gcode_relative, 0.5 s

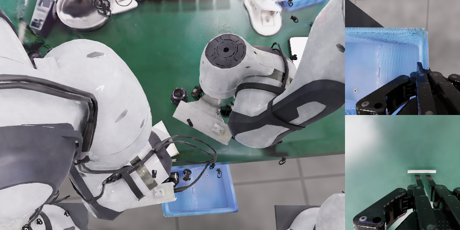R 319 -86 13, 5 -2 -100, 47 88 1, 12. L 104 47 -57, -34 -26 -90, -17 96 -22, 3. Camera 4 -6 863, 34 3 -94, 1 -100 -3

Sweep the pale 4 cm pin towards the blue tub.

T1 G91 G1 X-31.8 Y14.7 Z0.1 A-0.2 B0.2 C16.4 S12.0
T2 G91 G1 X0.0 Y0.0 Z0.0 A0.0 B0.0 C0.0 S0.0
